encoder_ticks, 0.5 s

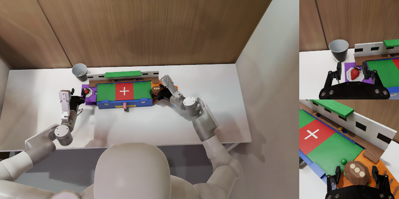R joints 34 33 -33 -86 32 39 22, 594 -98 96, 63 59 -50, 68 -74 -1, 67. L joints -100 74 128 -117 -89 -15 36, 548 303 188, 96 -6 -26, -7 -100 0, 43. Camera 1 -25 1228, 43 -2 -90, -3 -100 1
2430,2427,1676,1064,2407,2492,2303,67,913,2891,3503,716,1034,1872,2453,43

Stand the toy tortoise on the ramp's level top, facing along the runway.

2414,2459,1701,1011,2429,2521,2302,67,913,2891,3503,716,1034,1872,2453,44
